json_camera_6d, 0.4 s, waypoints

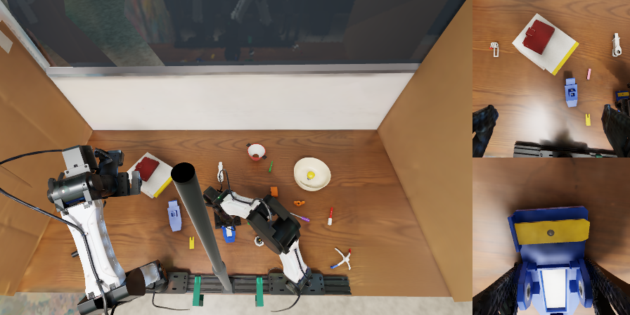R -37 285 1016, 1 55 83, 99 -13 7, 62. L -354 80 733, -2 4 100, 100 -7 2, 97. Camera 1017, -1 -55 -83
{"right": {"position": [-0.037, 0.285, 1.016], "rotation": [-0.145, -0.824, 0.547, 0.989, -0.125, 0.073], "gripper": 0.062}, "left": {"position": [-0.354, 0.080, 0.733], "rotation": [-0.070, -0.997, 0.042, 0.997, -0.069, 0.024], "gripper": 0.097}}

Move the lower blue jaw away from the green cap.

{"right": {"position": [-0.045, 0.257, 0.988], "rotation": [-0.144, -0.843, 0.518, 0.989, -0.111, 0.095], "gripper": 0.022}, "left": {"position": [-0.354, 0.080, 0.733], "rotation": [-0.069, -0.997, 0.043, 0.997, -0.068, 0.025], "gripper": 0.097}}
